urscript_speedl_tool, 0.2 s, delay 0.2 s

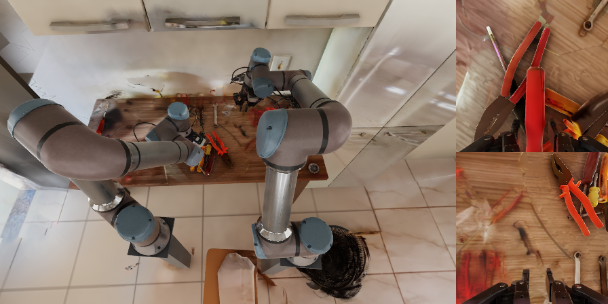R 77 906 793, -18 98 -1, -98 -18 -3, 24. L -198 1004 611, -3 100 3, 81 0 59, 40. Camera 1047, 0 86 51, 100 0 0

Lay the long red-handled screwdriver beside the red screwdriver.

speedl(in_tool([0.076, -0.090, -0.090, -0.14, -0.01, 0.00]), a=5) # right
rq_move(186) # right
speedl(in_tool([-0.003, 0.001, 0.000, 0.00, 0.00, 0.00]), a=5) # left
rq_move(254) # left
